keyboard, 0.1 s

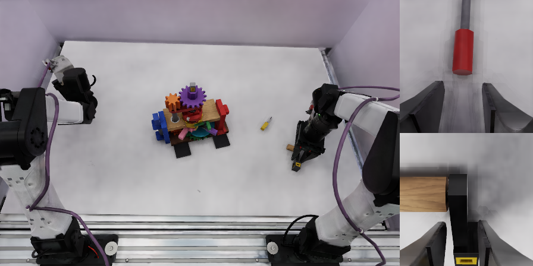R 344 684 268, -3 100 -6, 94 0 -35, 23. L -434 669 509, -65 33 68, 72 0 69, 29. Camera 704, 3 89 46, 100 -3 0

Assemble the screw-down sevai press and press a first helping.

R> d1 x2 L> x1
